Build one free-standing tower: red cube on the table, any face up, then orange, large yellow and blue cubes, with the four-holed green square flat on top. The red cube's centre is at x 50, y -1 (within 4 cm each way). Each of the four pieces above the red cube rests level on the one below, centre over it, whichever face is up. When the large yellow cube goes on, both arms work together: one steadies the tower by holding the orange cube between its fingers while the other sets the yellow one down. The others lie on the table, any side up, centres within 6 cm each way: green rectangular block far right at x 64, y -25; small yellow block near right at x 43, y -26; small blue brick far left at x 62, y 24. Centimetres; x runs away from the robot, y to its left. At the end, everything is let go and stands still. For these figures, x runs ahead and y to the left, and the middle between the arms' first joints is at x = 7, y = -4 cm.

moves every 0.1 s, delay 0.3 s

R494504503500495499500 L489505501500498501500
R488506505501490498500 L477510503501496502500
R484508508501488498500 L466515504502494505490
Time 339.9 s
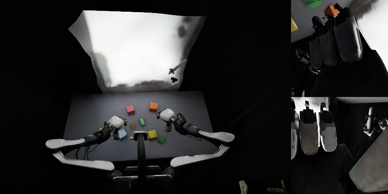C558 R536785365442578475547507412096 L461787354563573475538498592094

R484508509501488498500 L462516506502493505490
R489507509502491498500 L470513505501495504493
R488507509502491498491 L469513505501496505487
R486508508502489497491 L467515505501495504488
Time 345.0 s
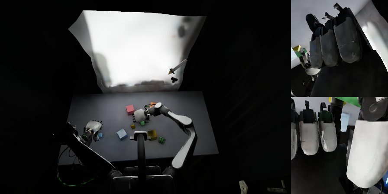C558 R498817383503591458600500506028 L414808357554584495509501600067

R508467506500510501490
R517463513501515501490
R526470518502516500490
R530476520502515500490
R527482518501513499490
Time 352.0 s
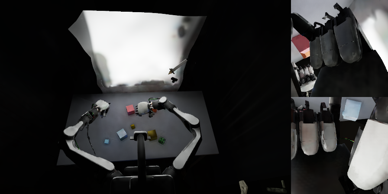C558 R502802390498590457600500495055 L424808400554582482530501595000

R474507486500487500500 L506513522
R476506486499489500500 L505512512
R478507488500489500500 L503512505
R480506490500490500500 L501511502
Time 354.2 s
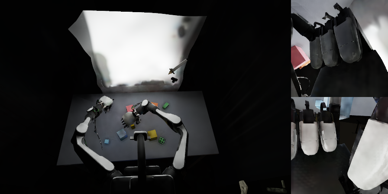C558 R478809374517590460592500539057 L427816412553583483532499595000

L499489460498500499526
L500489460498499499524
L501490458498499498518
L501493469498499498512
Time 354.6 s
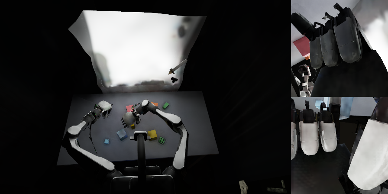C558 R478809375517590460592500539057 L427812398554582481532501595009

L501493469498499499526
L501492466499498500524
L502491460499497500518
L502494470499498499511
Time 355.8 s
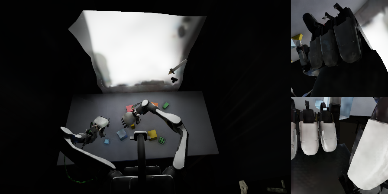C558 R478809374517590460592500539057 L428804361557581487521501598056

L503500481499498500505
L502503486500498501505
L500506489500497501500
L502507488499497500500
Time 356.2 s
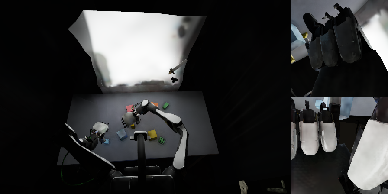C558 R478809374517590460592500539057 L429804351556582491515501599057

L503508488499498500500
L503506490
L503506491500498500500
L502506492
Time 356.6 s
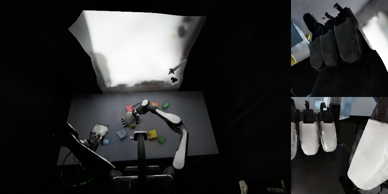C558 R478809374517590460592500539057 L428806348555583494511500599058

L503506491499498500500
L502504493
L502502495
L501501497
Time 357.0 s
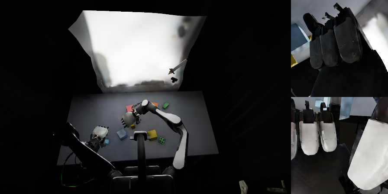C558 R478809374517590460592500539057 L428808345554584495509499600058

L501501498
L501501498
hold
hold
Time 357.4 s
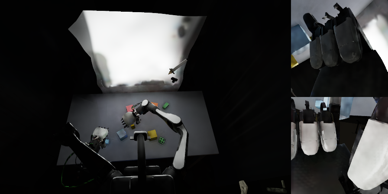C558 R478809374517590460592500539057 L429808344554584495508500600058

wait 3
L500508500500499500500
L500516500
L501519499
L501519499
L500515501
L500512501
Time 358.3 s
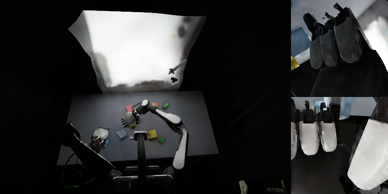C558 R478809374517590460592500539057 L429812343554584496508500600058

L500506501501499500460
L500502501501499500460
L500501501500500500460
L499500501500500500469
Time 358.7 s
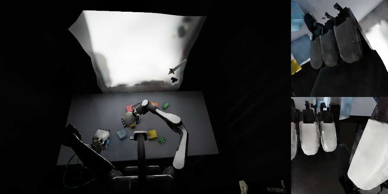C558 R478809374517590460592500539057 L429817343555584496507500600054

L499500501500500500476
L499500501500500500476
L499500501500500500476
L499490504
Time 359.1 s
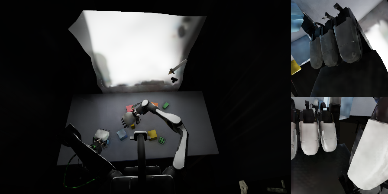C558 R478809374517590460592500539057 L429817343555584497507500600028

L499480507500499500490
L499477520500497500490
L501480532501496500490
L501486527
L501490528501498500490
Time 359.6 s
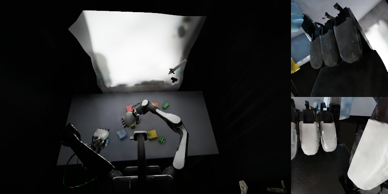C558 R478809374517590460592500539057 L429814345554584496506501600028

L499493533500497500490
L501493538501496499490
L500493540502496499490
L501495540501496499490
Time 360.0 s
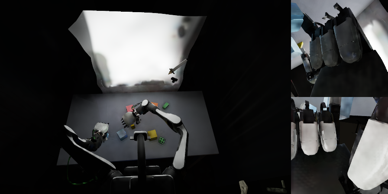C558 R478809374517590460592500539057 L429810355554584498502502600028

L502497539500497499490
L503498539501497498490
L502498540501496499490
L502499540501496499490
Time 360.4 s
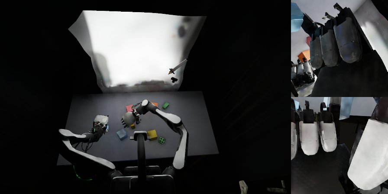C558 R478809374517590460592500539057 L427807370553584501496501600028

L504500540501497498490
L503501540500497499490
L503502540500496499490
L504503540501496498490
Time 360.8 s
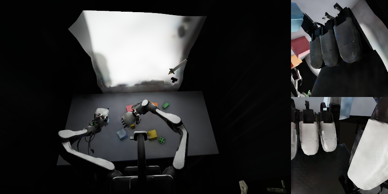C558 R478809374517590460592500539057 L427807385553584505491500600028

L504505539501496498490
L503506536501497499490
L503503522
L503506516500498500490
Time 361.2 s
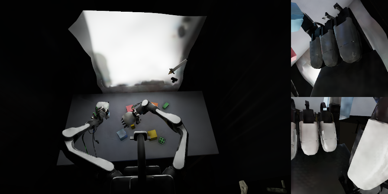C558 R478809374517590460592500539057 L426808400554584507486501599028

L502509516
L503509517501498499490
L503508514
L502505509
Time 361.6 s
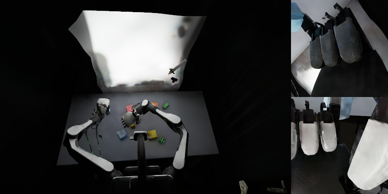C558 R478809374517590460592500539057 L426810409553584509483501599028

L501506505
L501507502
L501508501
L501509500
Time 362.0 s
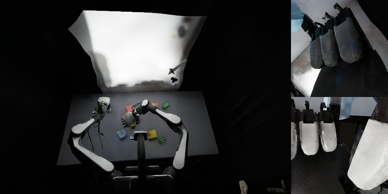C558 R478809374517590460592500539057 L426813413554584510481500598028

L501509500
L500508500499499500490
L500505499
hold
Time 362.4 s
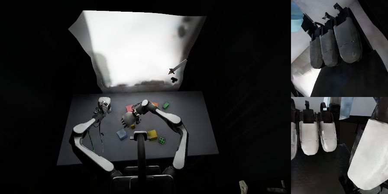C558 R478809374517590460592500539057 L426815414554583511481499598028

hold
hold
R500507498 L500501499500500500525
R500515497 L501500500500500500525
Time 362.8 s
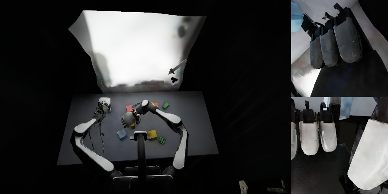C558 R478809374517590460592500539057 L426816414554583511481500598028

R500518497 L501500500500500500517
R500516498 L501500500500500500512
R500511500 L501500500500500500509
R500509500 L500500500500500500507
R499504500500500501460 L500486500500500500511
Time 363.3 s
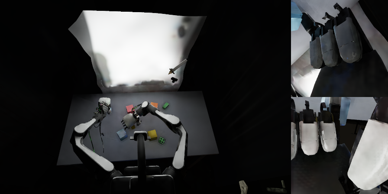C558 R479815373518590461592499540057 L426817414554584510481500598039

R500502500500499500460 L500473500500501500510
R499502499500500500460 L507464497502502498500
R500501501500500500471 L510462492502502498500
R500500500500500500478 L511470490501502498500
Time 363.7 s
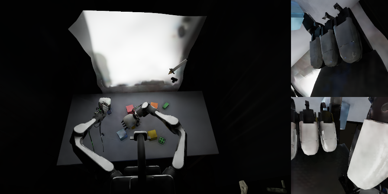C558 R478817373517590461592500540040 L427815413553584509482502598044

R500500500500500500478 L517472488501503497500
R500500500500500500478 L519472484500503498500
L519476486500503498500
R504490501 L517478487501503498500
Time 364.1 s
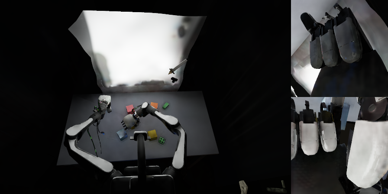C558 R478817373517590461592500540027 L430802411554583509484500599047

R508480501 L516478486501502498500
R520478504 L511485491
R531481506500501501490 L505493497
R530488505 L499499499
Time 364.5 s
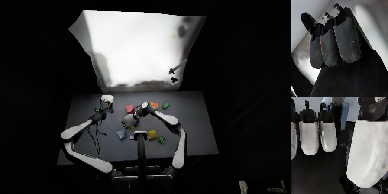C558 R479816373518590461592499540027 L438794406556583506489500599047

R533493504 L498499500
R535493503
R538493501500501500490
R527495502
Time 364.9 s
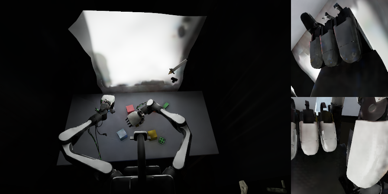C558 R488809376516590461592500539027 L440791404557582506490500599047

R528496501
R532496498
R538496497
R529498500
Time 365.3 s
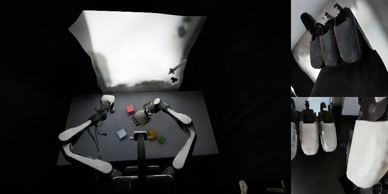C558 R501808377517591461593499538027 L440791404557582506489500599047

R529499499
R532499496
R538499494499501500490
R529499498
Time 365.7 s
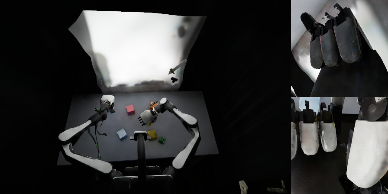C558 R512807377516591461593500538027 L440791404557582506489500599047

R529500497
R531501494
R537502491
R529501495
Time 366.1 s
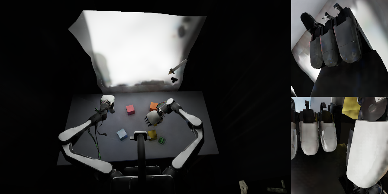C558 R524807376516591461593500537027 L440791404557582506489500599047

R528502494500502499490
R530504492
R535506489
R526504493
